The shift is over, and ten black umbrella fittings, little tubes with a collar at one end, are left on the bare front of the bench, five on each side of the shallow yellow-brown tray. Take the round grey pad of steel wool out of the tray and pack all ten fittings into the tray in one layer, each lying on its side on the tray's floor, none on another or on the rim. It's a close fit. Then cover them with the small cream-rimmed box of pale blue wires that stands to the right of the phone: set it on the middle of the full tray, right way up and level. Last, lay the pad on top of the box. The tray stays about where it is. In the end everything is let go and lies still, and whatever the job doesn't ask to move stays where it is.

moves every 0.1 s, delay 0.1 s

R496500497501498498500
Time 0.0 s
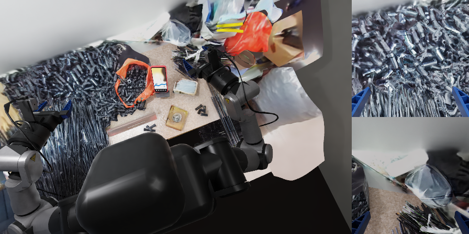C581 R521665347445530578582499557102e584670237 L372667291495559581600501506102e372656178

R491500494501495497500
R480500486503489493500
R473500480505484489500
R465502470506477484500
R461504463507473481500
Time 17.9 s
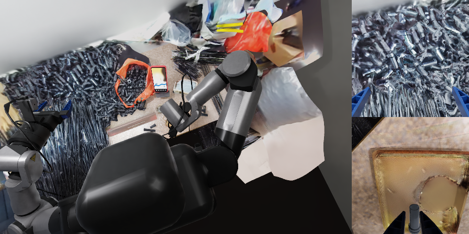C581 R506715283506599514406501534017e549615301 L372667291495559581600501506102e372656178

R482481496499508501500
R468491490498516502500
R449498482496524504500
R438501477495531504500e440505503
R433502475495532505500e440505499
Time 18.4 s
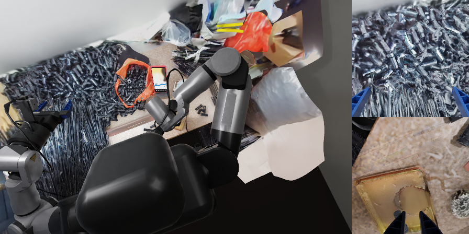C581 R489711276506600506424501565017e536613302 L372667291495559581600501506102e372656178

R435501477496530506500
R453501482497522505500
R469501488498514503500
R486501493498506501500e488496497
R495500497e495494498
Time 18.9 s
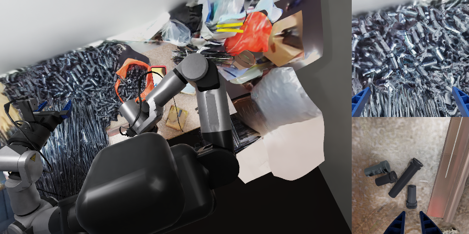C581 R468712269500600500451500587017e518616300 L372667291495559581600501506102e372656178

hold
hold
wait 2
R500508499
R500517499500501500500
R501523498
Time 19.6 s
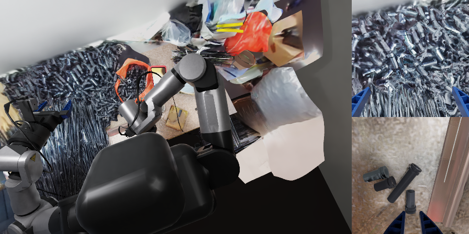C581 R468714269500600500451499587017e516616300 L372667291495559581600501506102e372656178

R502524498
R502518498
R501512498
R500506498500500500489
R500502498500500500489
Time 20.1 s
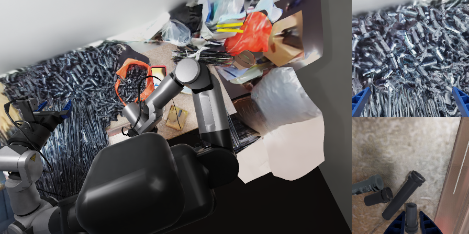C581 R468721269500600500452500587015e515621300 L372667291495559581600501506102e372656178

R500501498500500500494
R500501498500500500494
R500501498500500500494
hold
hold
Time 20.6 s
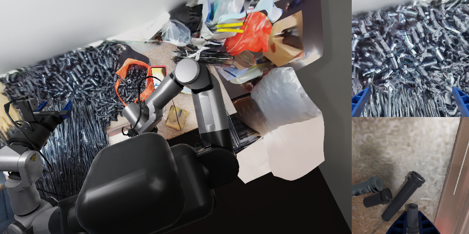C581 R468722269500600501452499588012e515620300 L372667291495559581600501506102e372656178

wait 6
R501492498
R500483498
R499475501
R499472502
R510480510500491501490
R519490517500484501490
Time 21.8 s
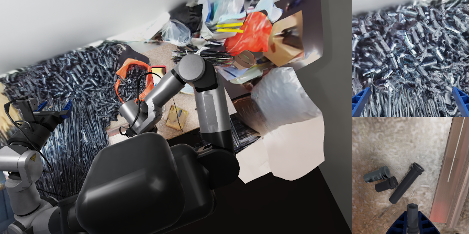C581 R469712270500600500447500585012e521614300 L372667291495559581600501506102e372656178

R536498528500476500490e544487505
R548502536500468499490e558489503
R553502540501468499490
R551503537500469500490
R538502526499478500490
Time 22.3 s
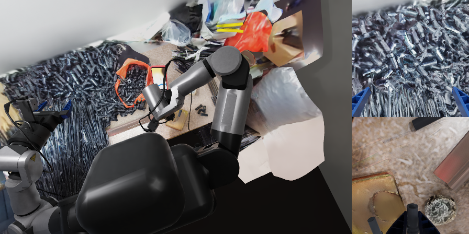C581 R488711286499600501412499548012e541610301 L372667291495559581600501506102e372656178

R525502517499488499490
R510501507500495500490
R504501502e506505499
R501501498e503506500
hold
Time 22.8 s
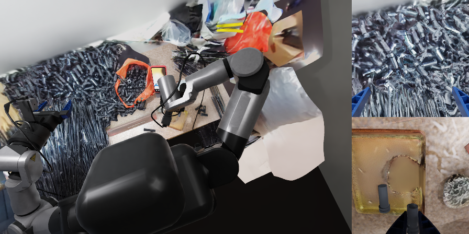C581 R497712292500600500406499533012e553609299 L372667291495559581600501506102e372656178

hold
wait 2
R500507500
R500514500
R501520499
R501521499
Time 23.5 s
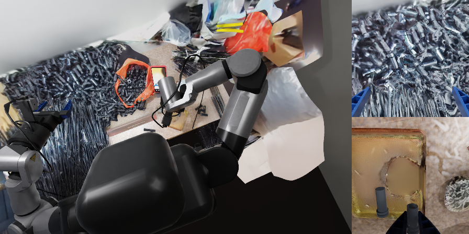C581 R497715293499600501406499533012e553611299 L372667291495559581600501506102e372656178

R501516498
R501510498
R500505499499499500514e501509500
R500503499499500500505e502508500
hold
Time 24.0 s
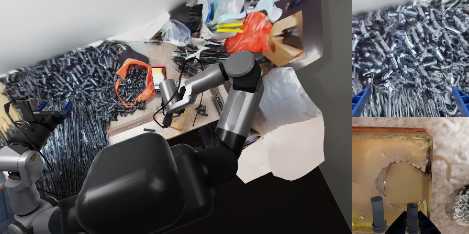C581 R497721292500600500405500532020e552615300 L372667291495559581600501506102e372656178

hold
hold
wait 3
R500491500
R500483500
R498475501
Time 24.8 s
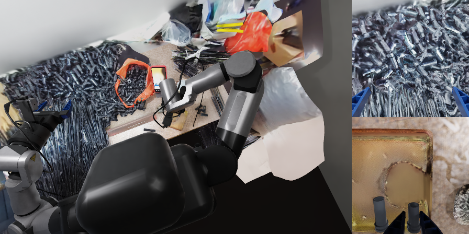C581 R498719292500600499406500534017e553615300 L372667291495559581600501506102e372656178

R498472500501498500500
R490480495501488500500
R483489489500478500500
R472497479500464500508
R465500473500454501508
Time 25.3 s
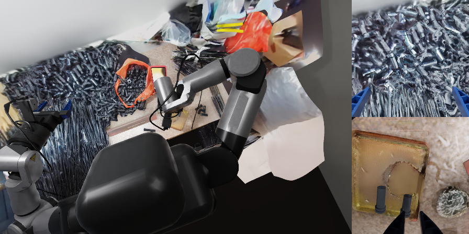C581 R492710288501600500400501504020e547611300 L372667291495559581600501506102e372656178

R461501468500449501500
R460501469500448500500
R459501469500448500500e453510501
R460501470500449500500e454510497
R462502470499451500500
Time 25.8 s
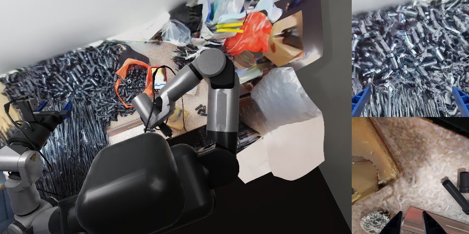C581 R474711274500600500432500427024e528613302 L372667291495559581600501506102e372656178

R464501471500453500500
R473500479500467501500
R482500486500479501500
R492500494500491500500
R496500497
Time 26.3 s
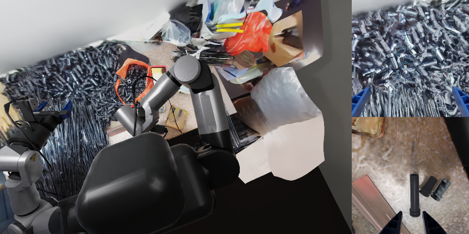C581 R461712264500600500487500401024e513616299 L372667291495559581600501506102e372656178

hold
hold
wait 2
R500508499
R501516499
R503522498
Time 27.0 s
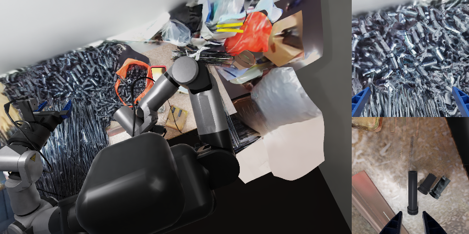C581 R460714264499600500488500401024e511617298 L372667291495559581600501506102e372656178

R503524498
R502519499
R502513499
R501506500500500500481
R501503499500500500481
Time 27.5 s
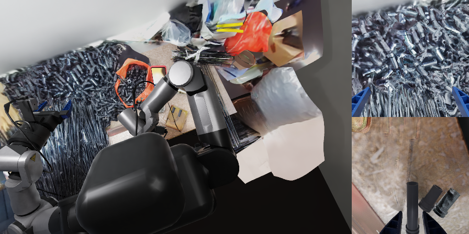C581 R460722263500600500488500401015e510622298 L372667291495559581600501506102e372656178

R501501500500500500491
R501501499499500500494
R501501499499500500494
R501501499500500500494
hold
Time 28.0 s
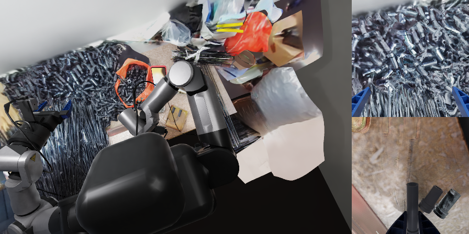C581 R460722264499600500487500401012e510622298 L372667291495559581600501506102e372656178

hold
hold
hold
R501492500
R501484500
R499475502
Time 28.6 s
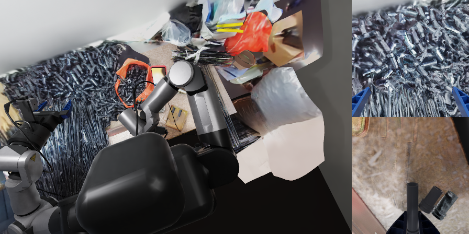C581 R461719263500600500487500401012e511620298 L372667291495559581600501506102e372656178

R499471502
R505479506500510500490
R511488510501521500490
R523495515501535500490
R529498518500545500490
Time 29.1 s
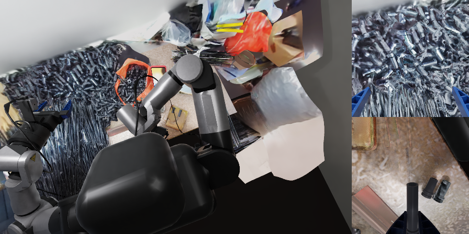C581 R465711266500600500458500409012e518615300 L372667291495559581600501506102e372656178

R535501520500549500490
R536501520500550500490
R537501519500550499490
R536501520500551499490
R535501519500549500490
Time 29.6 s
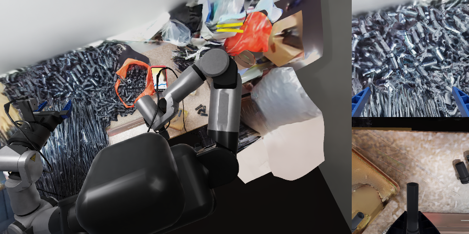C581 R483711276500600499402500480012e536614302 L372667291495559581600501506102e372656178

R534501519500546500490
R525501513500533499490
R515501509500521499490
R507500504500509500490
R503500502
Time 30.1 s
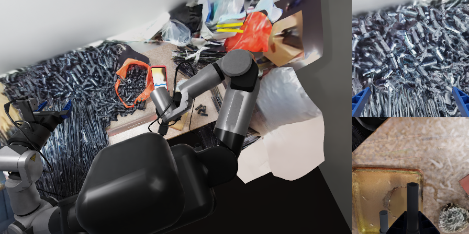C581 R493712282500600500405500532012e548614301 L372667291495559581600501506102e372656178

hold
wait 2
R501507501
R501514501
R502519499
R501520499
